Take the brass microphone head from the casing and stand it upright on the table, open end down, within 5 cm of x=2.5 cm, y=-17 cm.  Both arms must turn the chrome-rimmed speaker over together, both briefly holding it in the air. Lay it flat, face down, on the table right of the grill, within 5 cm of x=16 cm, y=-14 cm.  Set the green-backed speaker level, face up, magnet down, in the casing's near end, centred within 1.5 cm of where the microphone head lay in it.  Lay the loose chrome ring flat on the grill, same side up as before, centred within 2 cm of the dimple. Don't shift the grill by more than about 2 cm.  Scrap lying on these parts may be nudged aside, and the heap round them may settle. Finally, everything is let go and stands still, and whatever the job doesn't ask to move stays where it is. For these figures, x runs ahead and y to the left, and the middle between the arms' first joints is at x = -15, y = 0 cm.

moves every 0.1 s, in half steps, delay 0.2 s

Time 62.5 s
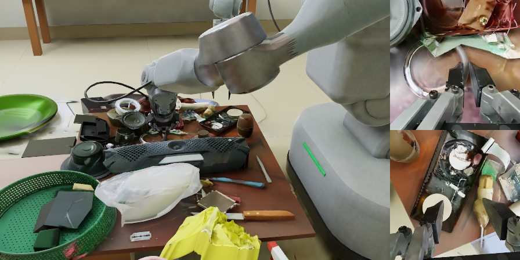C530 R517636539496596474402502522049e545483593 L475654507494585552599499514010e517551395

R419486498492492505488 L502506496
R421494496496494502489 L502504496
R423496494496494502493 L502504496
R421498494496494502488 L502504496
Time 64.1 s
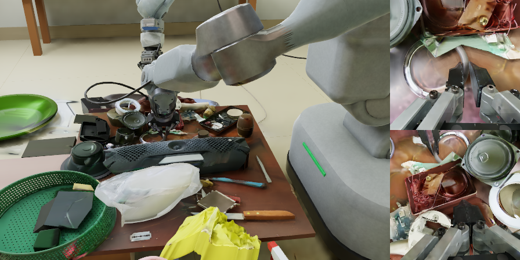C530 R462636532498591458400499503000e519497579 L475654507494585552599499514010e516548396

R496536480 L502504496
R498530482 L502506496
R497514486 L506504477
R497502492 L510502461
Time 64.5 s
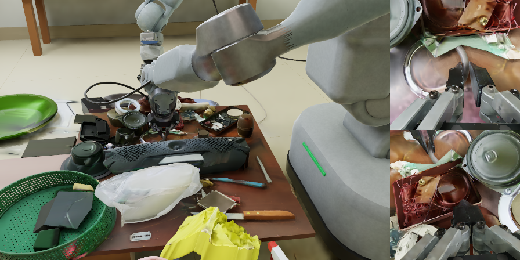C530 R461645528498591458400499503000e514503575 L475654507494585552599499514010e516548396

R494498497 L511500451
R496498496 L511498455
R497498494 L515476466
R498498496 L516454476
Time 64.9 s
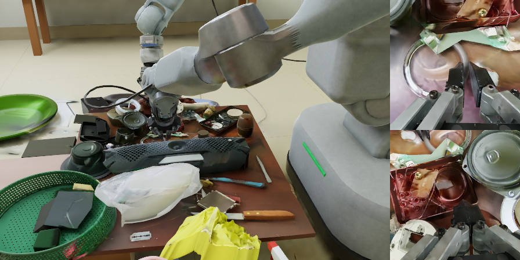C530 R461646528498591458400499503000e513504574 L476654500494585552599499514010e517546390

L517430492
L518418498
L513438505e496452480
R499472508 L521438492e501446472
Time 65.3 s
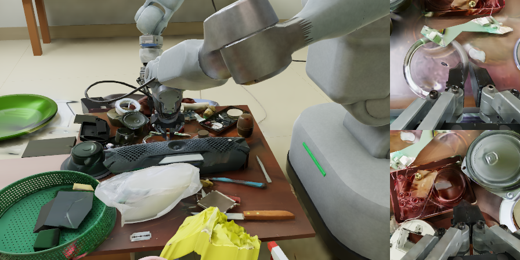C530 R461646527498591458400499503000e513504574 L479647494494586550599498515010e519541382

R500446518 L535430472
R507440525502500500514e538466536 L540438460
R519448524502500500506e542470538 L540452460
R515464510 L529468471e515454468
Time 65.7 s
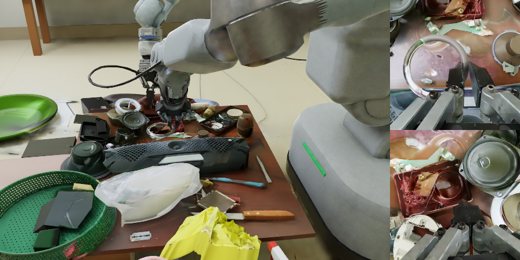C530 R461639529498591458400499503002e516500577 L484635488494586550599498515010e521532375

R531470511498504500513 L525484467e513454472
R556470516496508498516 L527492453
R558472514496508498512 L527498447
R561474510498506500522 L524498463
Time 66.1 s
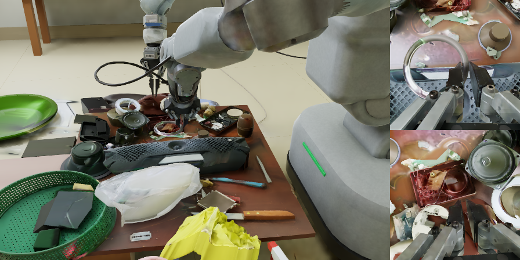C530 R465631532497591458400499505013e525495584 L490631479494586551599499515010e525525367

R565472509496506500520 L523500469
R569474509496508498513 L521502470e518480480
R567474509496508498522 L512502485e505480491
R569470505496508500519 L504504498
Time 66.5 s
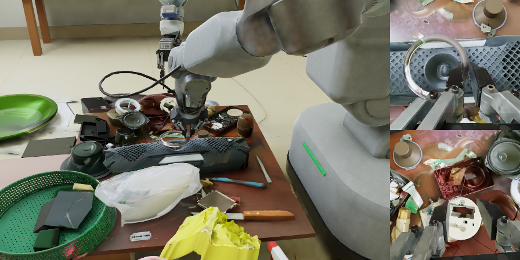C530 R477625535494590456401499510037e539492593 L494633470494586551599498515010e530523360

R569472507496508500513e604520549 L500504504
R569472503494506501522e599514538 L499508506
R565472503494506501520 L501510506
R561474506496506498513 L501510506
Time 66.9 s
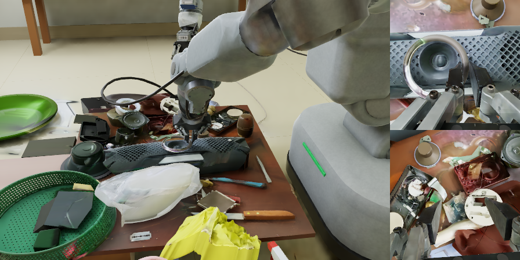C530 R491620538491589455401498516060e557492602 L495635468494586551599498514010e531522359

R541484506 L499504506
R535490504500504500519 L501502506
R533488505498504500519 L500500504e493490507
R535490504498502498513 L500500504e493488507
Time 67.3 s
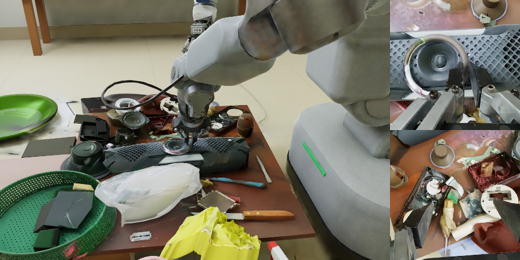C530 R500615539489588453402499520079e566484602 L495636468494586551599499514010e531522360

R527492505
R523494504500502500500
R518494502
R518494500498502500500
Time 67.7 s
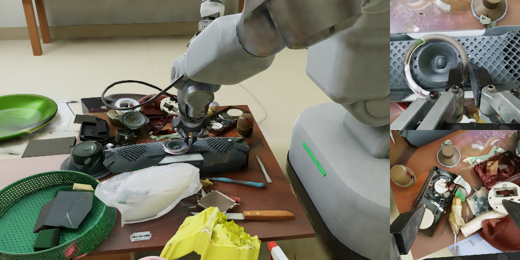C530 R506613540489587452402499521095e568478599 L495637468494586551599499514009e530521360

R516494502
R516496502500502498500
R512496501
R508500501
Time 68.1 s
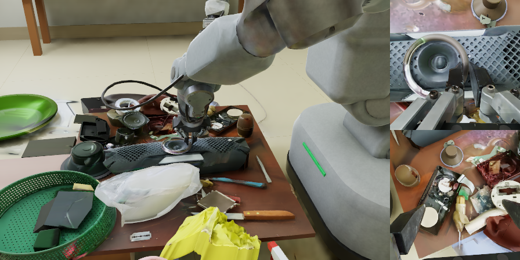C530 R509612540488587452403499522095e569474597 L495637468494586551599499514009e530521360

R504500502
hold
hold
hold
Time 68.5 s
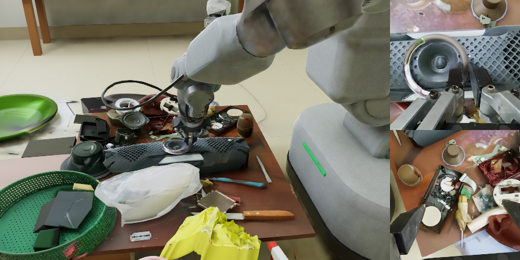C530 R510611541488587452403499523095e570473597 L495637468494586551599499514009e530521360

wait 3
L502500502500502500517
L502500502500502500517
L502502502500500500514
L508502503500502500505
L510502503
L510502503
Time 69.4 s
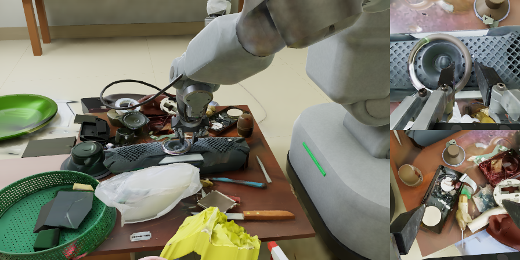C530 R510611541488587452403499523095e570473597 L494636468493586551599500514024e530521360

L510502501
L510482497
L509462493
L499438490502500500515
L493426491502500502515
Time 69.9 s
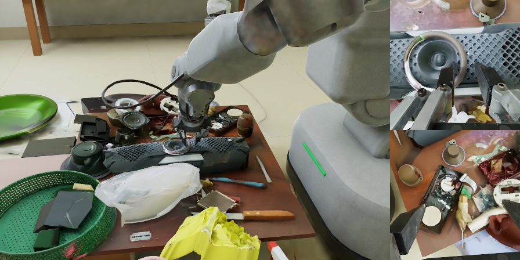C530 R510611541488587452403499523095e570473597 L496635467494586550599499514025e531520359

L489416487502500504535
L491412487502500502528
L488410485502500502540
L488410485502502504530
